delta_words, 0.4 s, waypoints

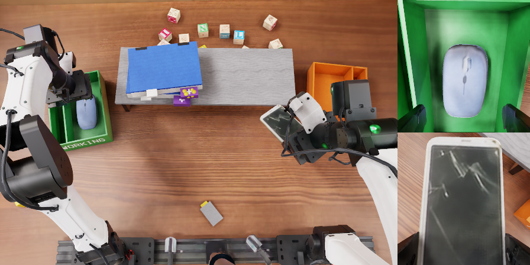R 214 734 226, -30 91 28, 80 8 60, 69. L -338 811 363, -1 99 13, 98 -2 22, 67. Camera 902, -2 95 31, 100 2 0

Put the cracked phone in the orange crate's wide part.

R right 99 down 8 away 85 tipnear 8 cw 29 tipright 5 close 41 L right 0 close 1
